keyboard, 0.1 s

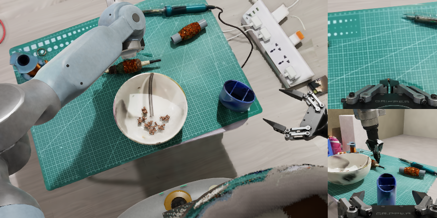R 266 956 269, -82 31 48, 51 0 86, 85. L -100 1063 449, -4 98 20, 97 -1 25, 5. Camera 1080, 0 97 26, 100 0 0

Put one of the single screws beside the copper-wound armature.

L> d1 s1 x5
